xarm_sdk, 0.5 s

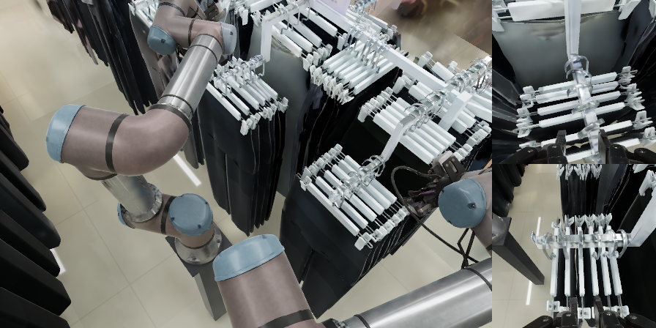R 417 -116 1322, 0 47 -88, 100 1 0, 21. L 363 599 1296, 40 -10 -91, -23 -97 0, 38. Camera -163 -208 2127, 34 43 -84, 79 -62 0
right.set_servo_cartesian([416.5, -116.0, 1321.9, -179.9, -28.2, 90.4])
right.set_gripper_position(202)
left.set_servo_cartesian([362.5, 598.9, 1296.1, -180.0, -24.6, -13.3])
left.set_gripper_position(372)

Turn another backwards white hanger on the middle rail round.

right.set_servo_cartesian([416.5, -116.0, 1321.8, -179.9, -28.2, 90.4])
right.set_gripper_position(197)
left.set_servo_cartesian([366.4, 638.6, 1283.1, -180.2, -24.2, -43.0])
